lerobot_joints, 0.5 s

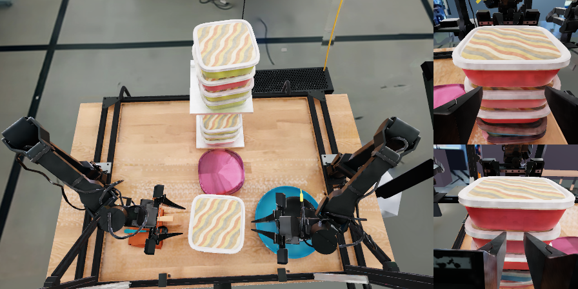R joints 49 89 47 15 52 19, -204 -100 215, 10 96 -27, 99 -10 2, 17. L joints -42 76 35 22 -35 -10, -181 119 216, -9 -96 -27, -99 11 -3, 65. Camera -256 16 968, 38 -2 -92, -4 -100 0
{"right_j1.pos": 48.8, "right_j2.pos": 88.6, "right_j3.pos": 47.2, "right_j4.pos": 15.4, "right_j5.pos": 51.9, "right_j6.pos": 19.3, "right_grip.pos": 22, "left_j1.pos": -42.5, "left_j2.pos": 75.8, "left_j3.pos": 34.6, "left_j4.pos": 21.6, "left_j5.pos": -35.4, "left_j6.pos": -9.8, "left_grip.pos": 82}

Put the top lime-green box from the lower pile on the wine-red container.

{"right_j1.pos": 48.9, "right_j2.pos": 83.1, "right_j3.pos": 41.9, "right_j4.pos": 14.8, "right_j5.pos": 51.7, "right_j6.pos": 19.6, "right_grip.pos": 21, "left_j1.pos": -41.6, "left_j2.pos": 69.4, "left_j3.pos": 30.1, "left_j4.pos": 19.6, "left_j5.pos": -34.6, "left_j6.pos": -9.6, "left_grip.pos": 82}
